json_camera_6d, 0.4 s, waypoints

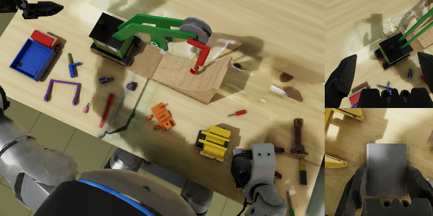R 218 147 680, -2 -35 94, 100 0 2, 51. L -230 -231 507, 66 -31 68, 60 77 -23, 84. Camera 712, 0 -21 -98
{"right": {"position": [0.218, 0.147, 0.680], "rotation": [0.003, -0.938, -0.346, 1.000, -0.003, 0.017], "gripper": 0.051}, "left": {"position": [-0.230, -0.231, 0.507], "rotation": [0.457, -0.558, -0.693, 0.595, 0.770, -0.228], "gripper": 0.084}}

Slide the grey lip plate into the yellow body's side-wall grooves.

{"right": {"position": [0.217, 0.150, 0.675], "rotation": [0.002, -0.938, -0.346, 1.000, -0.004, 0.017], "gripper": 0.082}, "left": {"position": [-0.220, -0.224, 0.510], "rotation": [0.467, -0.543, -0.698, 0.572, 0.787, -0.230], "gripper": 0.044}}
